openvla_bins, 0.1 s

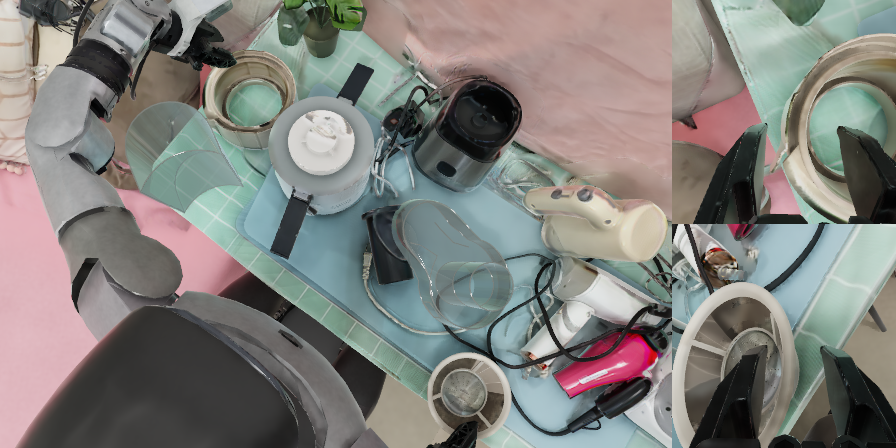R 193 302 681, 68 -31 67, 3 92 40, 31. L -169 -264 725, 46 -7 88, 50 84 -20, 39. Camera 765, 0 -19 -98

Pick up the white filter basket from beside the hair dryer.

129 127 127 129 129 127 0 128 128 128 128 128 128 129
